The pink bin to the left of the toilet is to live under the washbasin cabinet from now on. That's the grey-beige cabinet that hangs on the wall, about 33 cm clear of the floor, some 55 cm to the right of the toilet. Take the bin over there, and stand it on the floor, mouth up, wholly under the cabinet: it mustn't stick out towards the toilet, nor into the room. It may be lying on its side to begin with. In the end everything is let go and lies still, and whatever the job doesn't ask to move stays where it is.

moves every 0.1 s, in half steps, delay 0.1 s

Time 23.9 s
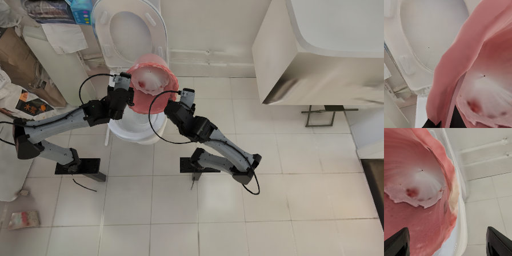C567 R499705366479548585595531506067 L443702387501525597597524493005

R501512525496496499500 L500506500
R498526555496494501500 L500504500
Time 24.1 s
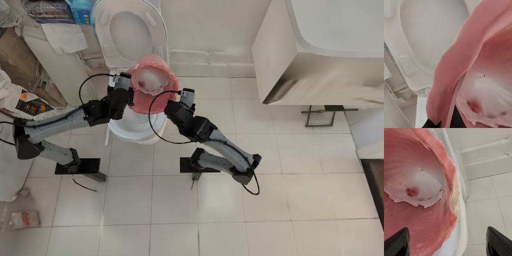C567 R500706366479549585595531505067 L443702387501525597597524493005

R487536575496490501500 L500504500
R473538576500486502500 L500504500
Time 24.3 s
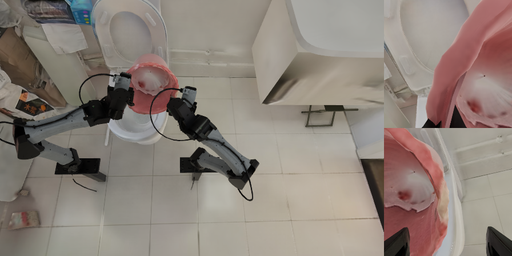C567 R502709371483551585595531501067 L443702387501525597597524493005

R460528570504482503500 L500504500
R459510553507482505500 L500504500
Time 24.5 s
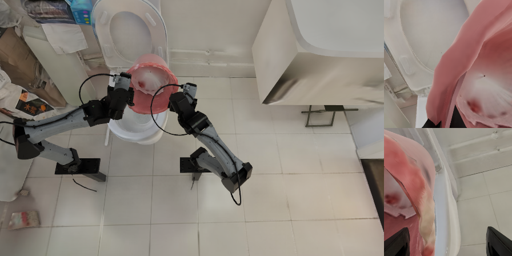C567 R502715377484554583596529499067 L443702387501525597597524493005

R469496543509486508500 L500504500
R480486529509490508460 L500504500
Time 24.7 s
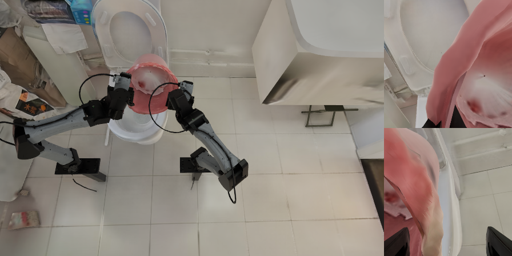C567 R499718381482555582596529502067 L443702387501525597597524493005

R487484516509492506460 L500504500
R490482508507494503460 L500504500
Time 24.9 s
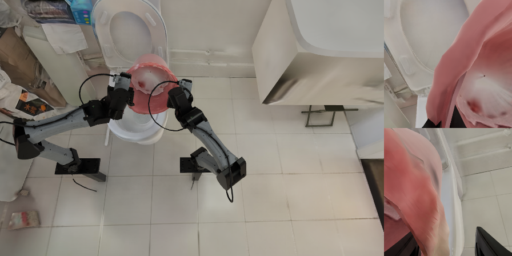C567 R498718383480554582595530504038 L443702387501525597597524493005

R495486505506494503472 L500504500
R497488504506496503481 L500504500
